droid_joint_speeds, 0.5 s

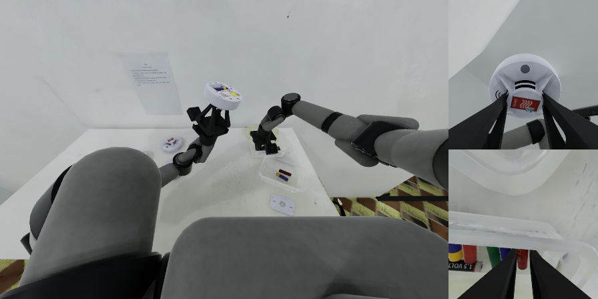R joints -50 25 -43 -70 -53 -73 -67, 525 -102 17, -1 6 -100, -16 98 6, 15. L joints -8 54 -35 -124 113 5 -83, 409 73 311, 1 -35 94, -68 68 26, 43. Torso joints 689. Base. Camera 64 58 494, 70 1 -72, 0 -100 -1

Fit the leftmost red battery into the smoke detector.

[0.00, 0.00, 0.00, 0.00, 0.00, 0.00, 0.00, 0.96, 0.00, 0.00, 0.00, 0.00, 0.00, 0.00, 0.00, 1.00, 0.000, 0.000, 0.000, 0.000]
